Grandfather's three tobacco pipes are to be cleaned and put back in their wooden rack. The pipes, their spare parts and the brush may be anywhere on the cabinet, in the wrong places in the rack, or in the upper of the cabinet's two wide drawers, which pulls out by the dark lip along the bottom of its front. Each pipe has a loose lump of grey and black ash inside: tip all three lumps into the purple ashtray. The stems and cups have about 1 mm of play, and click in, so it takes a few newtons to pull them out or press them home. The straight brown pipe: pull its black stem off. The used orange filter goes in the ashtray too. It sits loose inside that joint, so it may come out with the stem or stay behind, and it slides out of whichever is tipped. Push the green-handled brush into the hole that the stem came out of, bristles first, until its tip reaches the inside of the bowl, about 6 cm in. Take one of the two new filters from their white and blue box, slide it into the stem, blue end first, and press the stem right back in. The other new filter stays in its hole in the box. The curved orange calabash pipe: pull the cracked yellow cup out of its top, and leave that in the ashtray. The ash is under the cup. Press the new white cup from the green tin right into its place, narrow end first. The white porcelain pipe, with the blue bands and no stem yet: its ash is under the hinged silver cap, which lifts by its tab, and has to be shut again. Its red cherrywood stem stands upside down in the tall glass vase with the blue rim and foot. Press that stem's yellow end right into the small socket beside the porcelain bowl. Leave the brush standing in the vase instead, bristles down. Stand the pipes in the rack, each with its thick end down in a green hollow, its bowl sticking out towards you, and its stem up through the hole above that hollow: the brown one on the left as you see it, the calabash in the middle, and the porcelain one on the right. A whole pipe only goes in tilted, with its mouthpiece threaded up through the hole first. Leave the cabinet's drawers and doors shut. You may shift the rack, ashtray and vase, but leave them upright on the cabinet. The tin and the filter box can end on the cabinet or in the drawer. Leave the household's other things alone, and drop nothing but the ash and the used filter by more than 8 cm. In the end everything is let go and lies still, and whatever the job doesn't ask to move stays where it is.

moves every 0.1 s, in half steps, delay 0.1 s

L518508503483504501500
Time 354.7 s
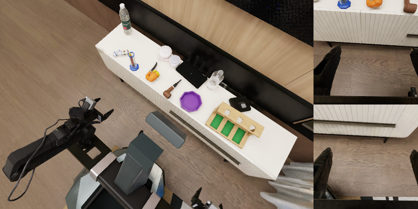C571 R562700208553550568579499439097 L435698316555543572581496441098

L536512509467508501500
L568526513450510506500
L591536515440510506500
L552530521462496511500
L586540493460510505460
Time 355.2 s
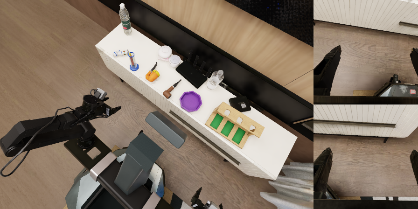C571 R562700208553550568579499439097 L446704320554566552580479444098

L599558500451500507460
L611576498454494510460
L608580498462484511461
L609582487471482506474
L608582485477478504490
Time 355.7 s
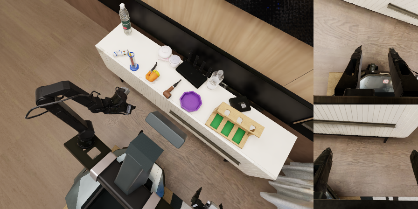C571 R562700208553550568579499439097 L469720319548583530585465461032

L604584480480474501500
L604584480485470497500
L605584479489468491500
L605584479493464488500
L604584480494462484500
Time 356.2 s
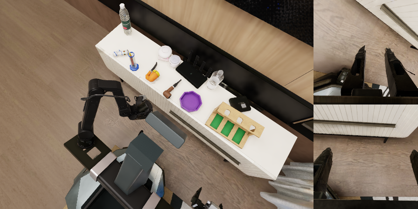C571 R562700208553550568579499439097 L494740315542585530591458492027

L607582481496462480500
L605582482498460476500
L605582479497458471500
L605582479499458467500
L605582479500458466500
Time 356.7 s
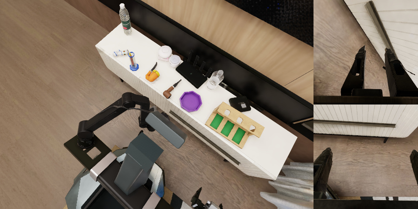C571 R562700208553550568579499439097 L519760311545578544576441526027

L603586479499458462500
L601586477501458457500
L577566482500468466500
L554546483499480474500
L531514497500490484500
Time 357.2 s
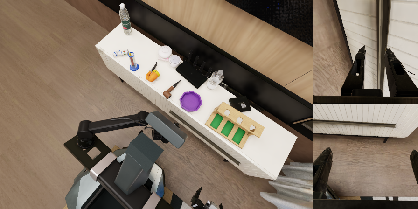C571 R562700208553550568579499439097 L539780306548565559545424547027

L518498503501496492500
L508492504
L505494503
L503494503
L504494502
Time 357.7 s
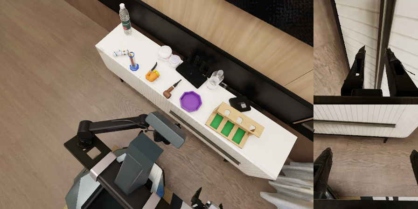C571 R562700208553550568579499439097 L542782306549562561540422548027

L504496502
hold
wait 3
L505506509
L510514518
L518522527
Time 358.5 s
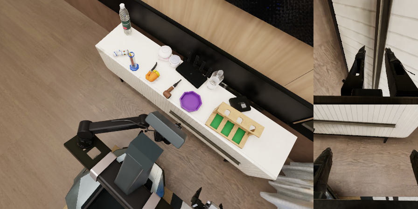C571 R562700208553550568579499439097 L544781306550561561538421548027

L518532534
L516528528
L511518519
L505510509501500502473
L503506503500502503473
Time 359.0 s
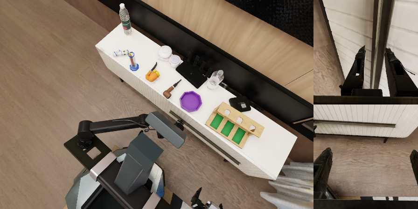C571 R562700208553550568579499439097 L547785313549561562537421548021

L497510497500504503486
L499510496498504501487
L499510496498504501487
L499510496
L499510496
L499510496
L499508496
L499510496
L499508496
L499508496
L499510496
L499508496
L499510496
L495506488
L490504482
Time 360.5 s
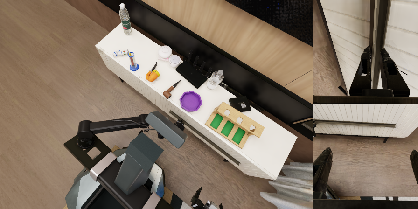C571 R562700208553550568579499439097 L548784313549561563537421548014

L476504462
L462504451498500501491
L450506435
L441506424
L437508419
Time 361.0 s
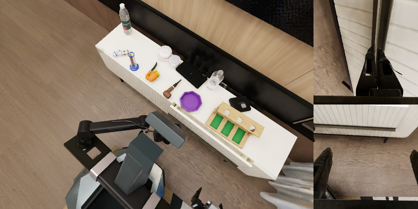C571 R562700208553550568579499439097 L541784305550560562537420548005

L436510418
L437510419
L437510422
L437510419
L436508421
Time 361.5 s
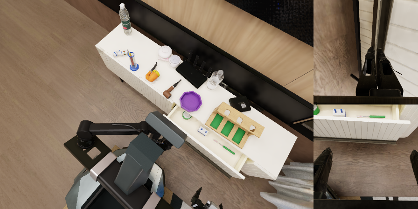C571 R562700208553550568579499439097 L529785289550560562536420548005

L436508421
L436508421
L446508433
L454508442
L468506462
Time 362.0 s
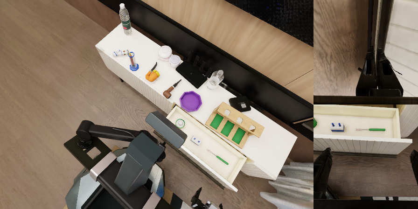C571 R562700208553550568579499439097 L516785274549561562536420549005

L478506474
L487506485
L491506489
L489506491500502503520
L491506489500502503520
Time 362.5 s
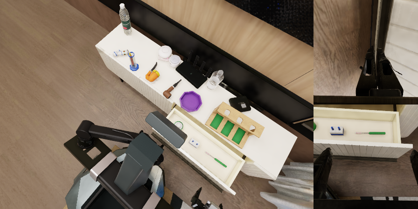C571 R562700208553550568579499439097 L514785270549561562536421549007

L491504492503502503514
hold
L503496503
L501496504
L503496503
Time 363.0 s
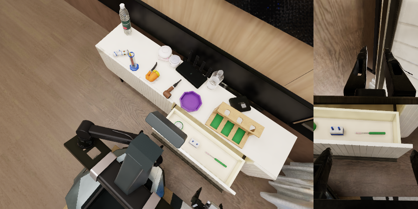C571 R562700208553550568579499439097 L512787268549562561539421548023

L503498503
hold
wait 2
L495490494498500501500
L490480488
L482454491484506516500
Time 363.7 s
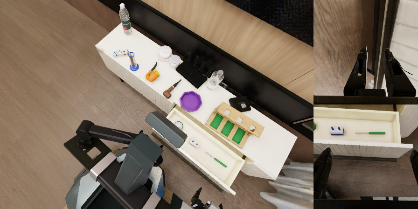C571 R562700208553550568579499439097 L512786269549562562538421548023

L475436498470510530500
L470402520468518543500
L465388530466522547500
L451386544481538542500
L446384554493554535500
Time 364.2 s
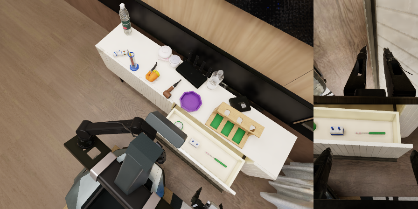C571 R562700208553550568579499439097 L505767270534585539565448555023

L441394560497558531500
L443398556500558528500
L446406566508556522500
L449412577513556518500
L448424591519554513508
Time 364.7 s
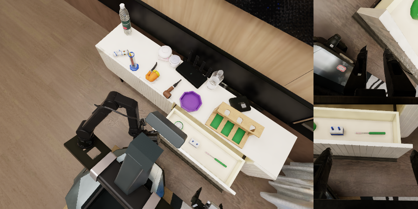C571 R562700208553550568579499439097 L492742284528593525595469508023

L452430598524554506508
L449434598525552505510
L449434598524552506507
L450432599524552503510
L453432602525552502507
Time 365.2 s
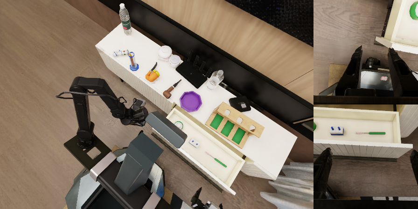C571 R562700208553550568579499439097 L481725308535589528585482451037

L462448579520536502506
L471462556513520502500
L485484526505510503500
L493494511
hold
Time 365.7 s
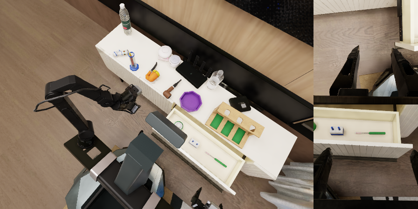C571 R562700208553550568579499439097 L474716322540586530570492429044

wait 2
L495496528504490499500
L489488559513478497500
L483480595520464496500
L480476616525458495500
L478474626527454495495
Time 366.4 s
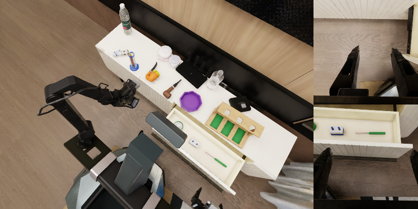C571 R562700208553550568579499439097 L471713335535582544581497441044

L475476626527454495495
L475476623526456497495
L475474626526456497500
L477474624527456495500
L475474626527456495500
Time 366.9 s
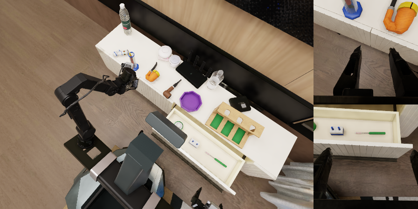C571 R562700208553550568579499439097 L465707365515568572597503477039

L475476623527458495495
L477476624527458495495
L483482595520468496500
L489488567514478498500
L493492532507488499500
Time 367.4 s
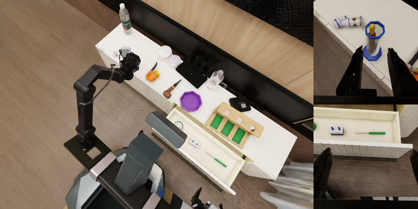C571 R562700208553550568579499439097 L460702392491552585600501510034

L498496513
hold
hold
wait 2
L499506514
L499514527500502500500
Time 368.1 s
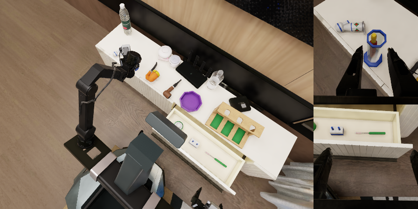C571 R562700208553550568579499439097 L459701395488550586599500513034

L497520534500504500500
L497520534
L496518535503502500500
L498518535
L500512521
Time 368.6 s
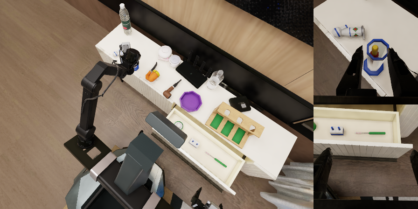C571 R562700208553550568579499439097 L458705402489549586599500512034

L501504507
L501500502502502499466
L504498502502502499466
L503498500502502499481
L502500499500502500491
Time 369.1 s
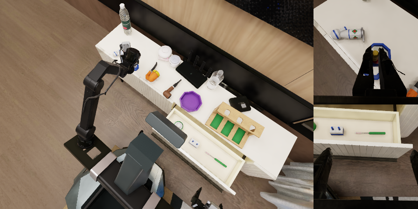C571 R562700208553550568579499439097 L458707404489549587599500512010

L502500499500502500491
L500498500500500500491
L503476503
L502452506
L502416506
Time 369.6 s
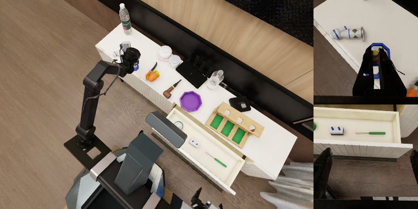C571 R562700208553550568579499439097 L458705404489550586599501512010

L501390504
L503378503
L503376503
L503380503
L501380502
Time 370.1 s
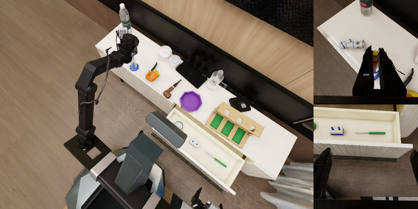C571 R562700208553550568579499439097 L459681404489550586599501512010

L500424503
L500466503
hold
L500510500
L500506500
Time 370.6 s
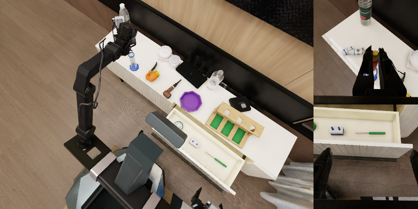C571 R562700208553550568579499439097 L459667405490548587599499512010

hold
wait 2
R500494518501496510500 L501484502
R501486536502492521500 L501472502
R503482560503488531500 L512472493498502491491
R500484581502482540500 L523482483496502485491
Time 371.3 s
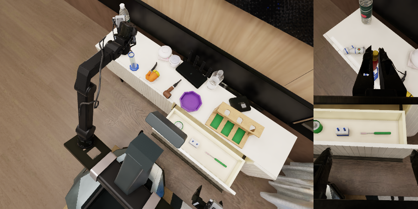C571 R562699212546553571581507442097 L459666405490550586599500512010

R501492591501486541460 L549512456484504469491
R501498594499488540460 L574540435476506453491
R488508597501486538460 L584552419467504449491
R471512603504482539470 L586558412463502450491
R478518595500492534483 L587558408459500451491
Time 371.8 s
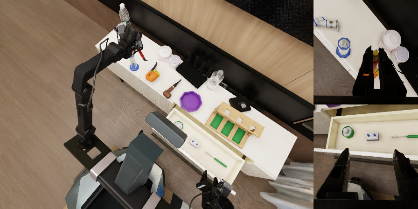C571 R562695233522558578579537450047 L474672392511564576593467514010

R479520593502496530494 L585556405456498454491
R475520594503500529500 L582556405453496456491
R472522591503502529500 L581558403451494460491
R471522593506504529500 L582556402448492463491
R472522591508506528500 L582554399446492467491
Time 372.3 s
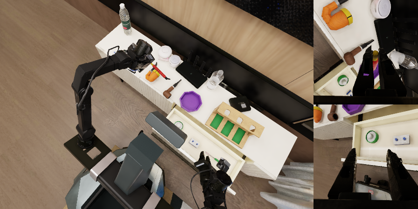C571 R558697255509557582565559452036 L495685368539579548571441539010

R472522591509508526500 L581552400444490471491
R472520591509512526500 L580550399443488472491
R472520591511514525500 L580548399444488477491
R472518591511512525500 L577548396442488481491
R474518593511514525500 L577548396439486483491
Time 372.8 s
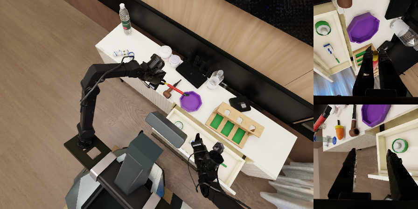C571 R553698276507548587542578454036 L515697344556582513549455575010

R476516593512516524500 L576548394439486486491
R474518593512516524500 L574548393438488492491
R471520593511516522500 L572548393438490495491
R474518572509510516500 L554538418455494496491
R477516551505506512500 L537524445471496496492
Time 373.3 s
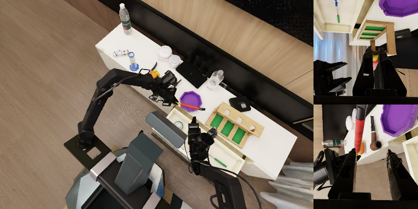C571 R549699297512539591518590459036 L532709318564573477535499594010

R487514524502502506500 L519508473485496497491
R493504511 L508500491
R497504503
hold
hold
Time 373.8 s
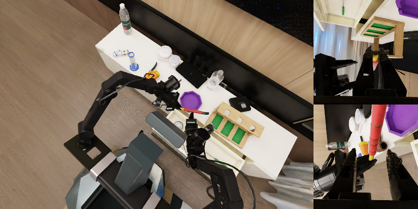C571 R547701302512538592514591461036 L536711313565570471533508594010

hold
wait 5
R500510513498498501500
R498520525497496503500
R499530540
R503536547495498504500
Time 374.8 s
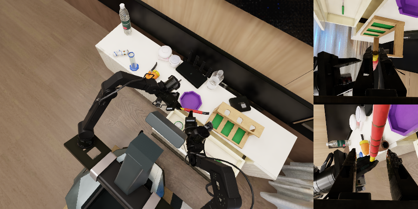C571 R546702305509538592514591461036 L536711313566570471533508594010

R502530540
R505524527
R503512513499502498464
R502508506499502498464
R501504502500500500479
